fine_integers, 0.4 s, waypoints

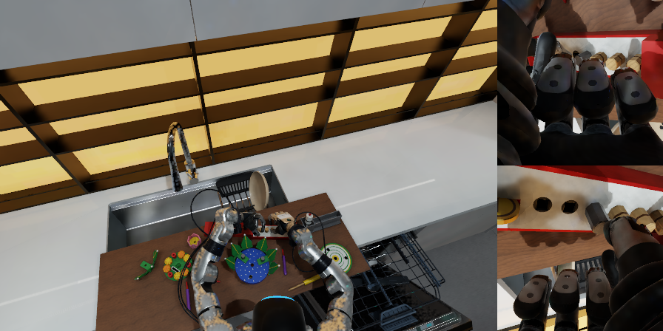R 399 -22 77, -8 51 -86, -95 -29 -8, 18, tips 14 -91 142, 11 -119 140, 12 -90 92, 28 -90 92, 44 -95 87. L 346 30 146, -64 -45 -63, 77 -47 -44, 22, tips -7 96 134, -8 130 134, 0 97 84, 14 99 85, 28 102 82. Camera -56 61 1038, 63 1 -78, 1 -100 -1
39941,-2220,7662,-21892,15926,5301,1780,1379,-9077,14237,1080,-11936,14044,1167,-9043,9219,2806,-9019,9229,4380,-9455,8727,34586,2961,14562,23177,16217,-13542,2181,-655,9611,13424,-839,12961,13393,16,9704,8414,1361,9863,8472,2837,10170,8184

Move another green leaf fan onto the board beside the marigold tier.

39948,-2225,7644,-21884,15955,5306,2088,1389,-9117,14218,1085,-11897,14025,1167,-9043,9219,2806,-9019,9229,4380,-9455,8727,32565,1269,12347,23243,16228,-13445,2565,-635,9678,13393,-825,12879,13367,16,9704,8414,1361,9863,8472,2837,10170,8184
